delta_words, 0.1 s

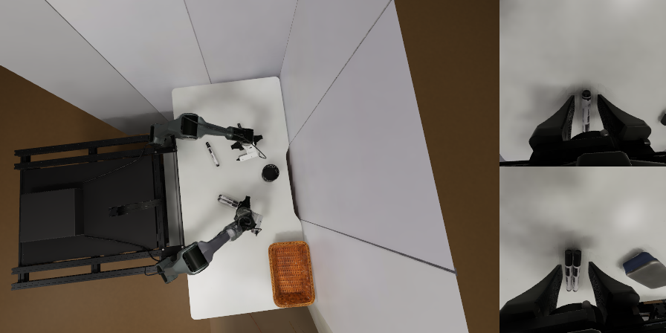R -42 1274 -40, -15 97 18, -31 12 -94, 42. L -16 1298 295, -2 100 7, -94 0 -33, 40. Camera 1320, 0 99 14, 100 0 0

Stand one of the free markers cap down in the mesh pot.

R left 15 up 18 near 40 tipnear 4 ccw 21 tipright 2 open 8 L left 2 down 7 near 1 tipaway 0 close 1
